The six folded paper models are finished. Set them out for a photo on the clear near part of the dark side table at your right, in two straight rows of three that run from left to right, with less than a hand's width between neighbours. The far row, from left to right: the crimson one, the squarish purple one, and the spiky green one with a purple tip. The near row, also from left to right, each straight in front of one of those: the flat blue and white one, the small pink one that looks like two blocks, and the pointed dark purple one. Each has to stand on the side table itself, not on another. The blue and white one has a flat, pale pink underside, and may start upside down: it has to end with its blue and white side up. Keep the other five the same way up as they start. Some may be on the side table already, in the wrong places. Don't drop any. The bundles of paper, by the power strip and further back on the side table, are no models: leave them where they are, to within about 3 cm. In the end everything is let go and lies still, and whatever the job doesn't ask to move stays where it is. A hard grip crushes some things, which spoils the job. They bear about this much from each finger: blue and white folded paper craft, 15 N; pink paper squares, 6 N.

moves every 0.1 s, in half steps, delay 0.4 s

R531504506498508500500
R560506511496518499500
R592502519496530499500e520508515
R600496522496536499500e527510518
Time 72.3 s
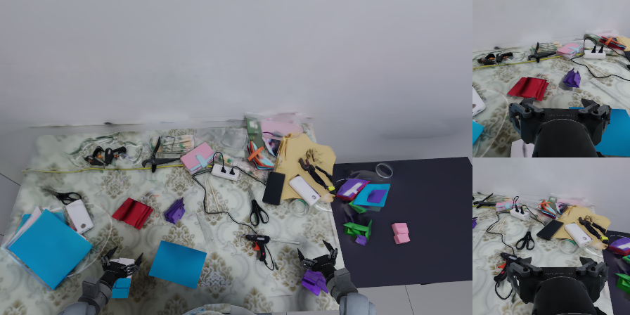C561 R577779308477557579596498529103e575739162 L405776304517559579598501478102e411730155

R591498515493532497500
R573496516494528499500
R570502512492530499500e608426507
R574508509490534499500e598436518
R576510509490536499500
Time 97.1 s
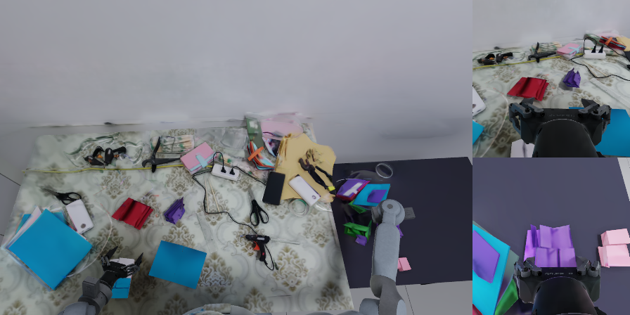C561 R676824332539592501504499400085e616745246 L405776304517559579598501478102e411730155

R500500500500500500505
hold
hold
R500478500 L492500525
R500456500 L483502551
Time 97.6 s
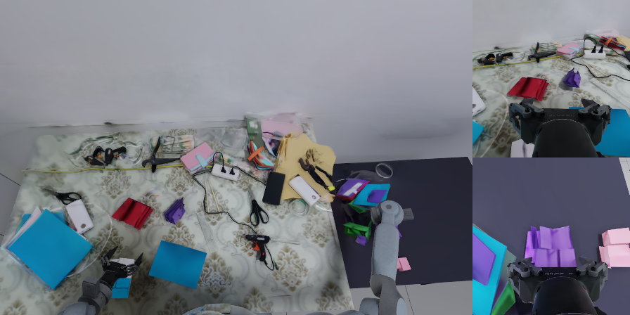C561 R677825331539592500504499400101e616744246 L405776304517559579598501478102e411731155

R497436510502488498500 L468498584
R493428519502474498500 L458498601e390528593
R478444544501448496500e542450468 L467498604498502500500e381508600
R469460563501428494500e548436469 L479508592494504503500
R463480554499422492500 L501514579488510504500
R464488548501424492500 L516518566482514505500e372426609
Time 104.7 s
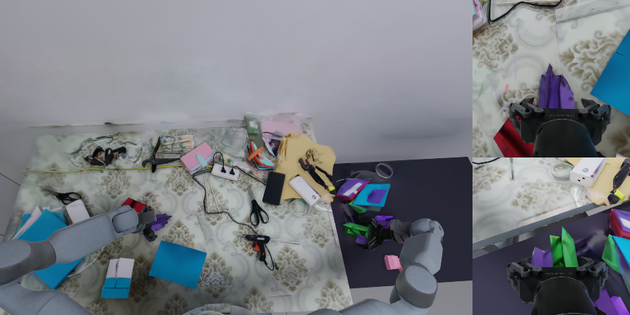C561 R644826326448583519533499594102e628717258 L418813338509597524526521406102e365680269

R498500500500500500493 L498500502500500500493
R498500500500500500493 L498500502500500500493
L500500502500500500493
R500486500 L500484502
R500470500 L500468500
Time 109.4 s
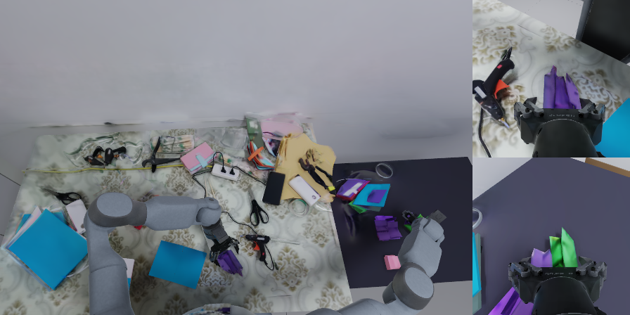C561 R715826341544583534562499421100e626721258 L503813297527587458418498442090e413693309

hold
hold
hold
R500478500 L500484500
R500456500 L500468500
R493424505500496500500 L503442504500498500500
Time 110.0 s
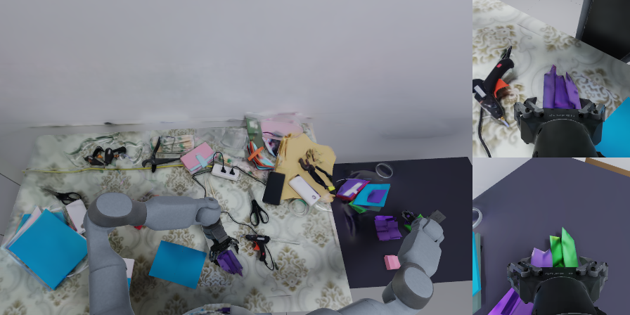C561 R715826341544583534562499421102e626722259 L503814297527587458418498442090e413693309

R479408511498494502500 L500426502502494500500
R438416529496488503500 L491424520504484499500e446466477
R403428544496484503500 L480428529504476499500e435474469
R370448551497478505500 L461442550504466501511
R365460542495476505500 L449450564507460503511
R361468532492476503500 L434466574507452503509
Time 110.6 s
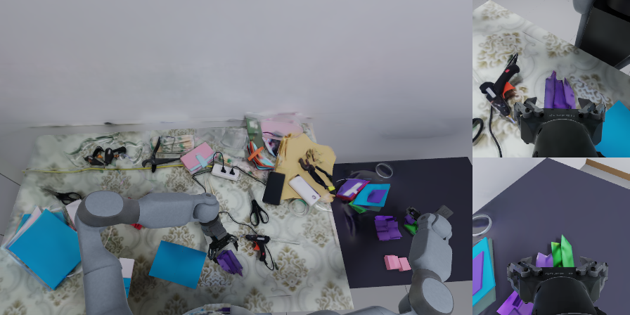C561 R713812341543584533563498422102e632712250 L502802298529587460421498439090e407686307

R359472531492476503500 L427474571507450503500e414498438
R356476527490474503500 L418486564505444505500e415510429
R358476523490472503500 L420488562507442505500
R359478516492472503500 L415492555505442507500
R362480510492472503500 L413492553505440507500
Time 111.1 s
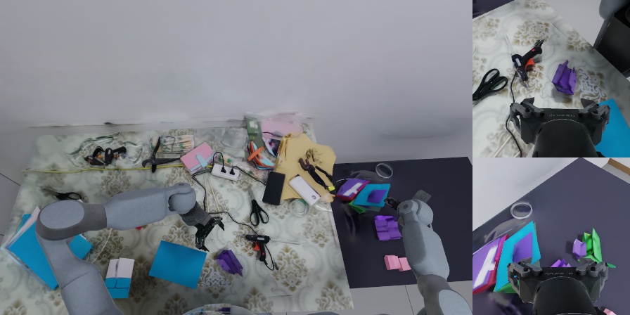C561 R682801350535587534575496434102e636704242 L489790315538589476447500415100e388680295

R369482505490472501500 L410496547503438508500
R379486501490474501500 L407498544503438510500
R382486497492474499500 L405498540503438510500
R380486493492472497500 L404502534501438508500
R365490489490470499500 L405506526499442508500
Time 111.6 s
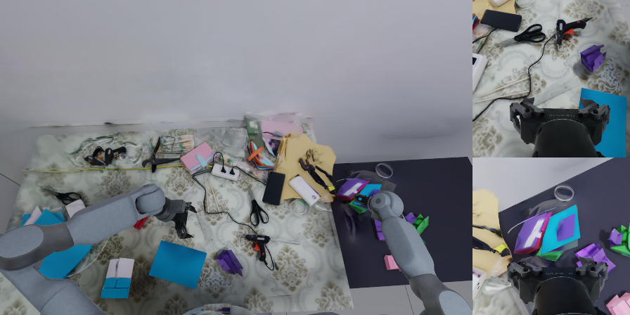C561 R651798353526591534587493452102e636702242 L467788330539592500493502400100e371682279

R361490486488468500500 L400504525500446512500e507422491
R362490480490468497500 L395508515497448510500
R363490477489468495500 L393508512497450510500
R360494468490468497500 L386510506495450509500e499466480
R362494465489468495500 L387510504497452508500
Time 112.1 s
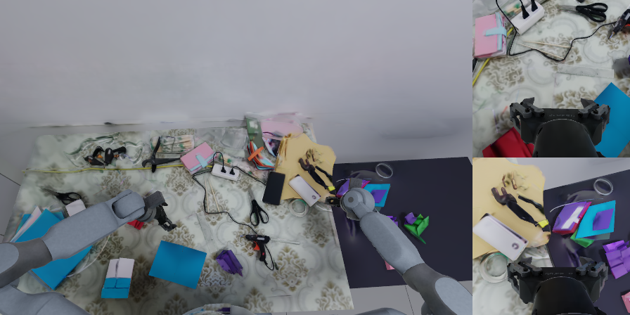C561 R617796351517594529597490476102e635694250 L438789341524595521553505415100e364676266

R363496459489468495500 L387510500497458507500
R362498457489468495500 L389512490495462505500e492486471
R368498450489470495500e461486576 L398508493499474504500e492488473
R367500445491470495500e452482584 L412506495501488504500
R374498441493472495500 L437504497
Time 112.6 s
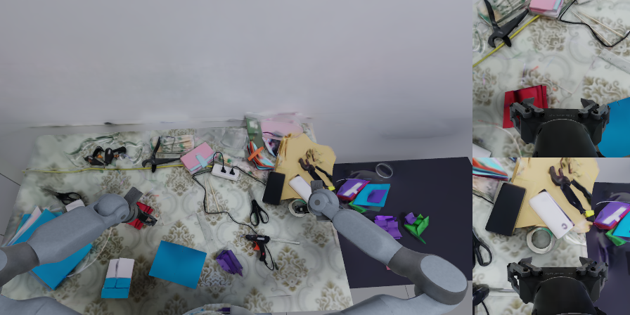C561 R587795344514596524599486501102e632691261 L413791343508596525582508443100e363668261

R375500435491472495500 L454500503
R379500431493474493500 L476496503e514470510
R380502424493474493500e408484592 L490498499e521460521
R383504416493476495500e398480590 L498496500
R391500419495476495500
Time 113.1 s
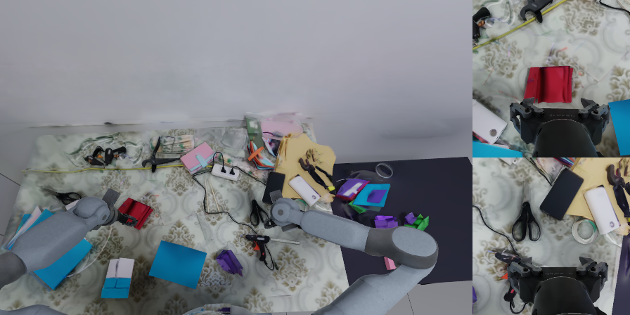C561 R551795330512597519594483529102e619689283 L389794341501597524591509459100e361666254

R395500414495478495500 Le522466523
R392500411495482495500e367496570 Le529456530
R395500414498488498500e363496558
R403496427502492498500
R426496448 Le530464528
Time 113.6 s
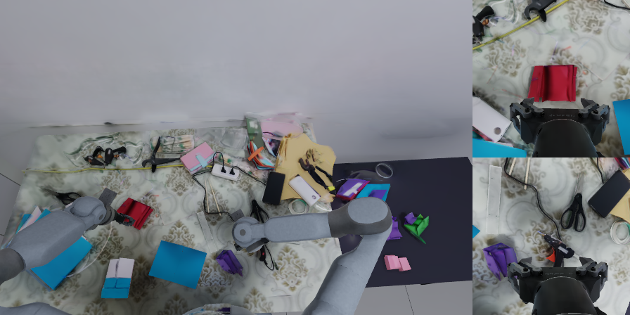C561 R523795311514598516586480547102e596687304 L387794341501597524591509460100e363662256

R441496466 Le537456535
R472498488 L494496503
R488500498 L496500501
R498500502
hold
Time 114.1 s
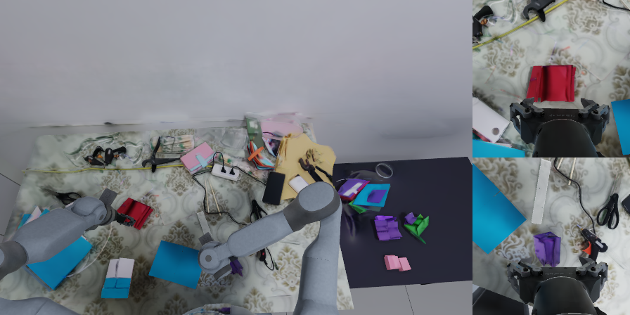C561 R500795293515598515582479553102e568688316 L388794341501597524591509460100e367656261

hold
hold
hold
hold
hold
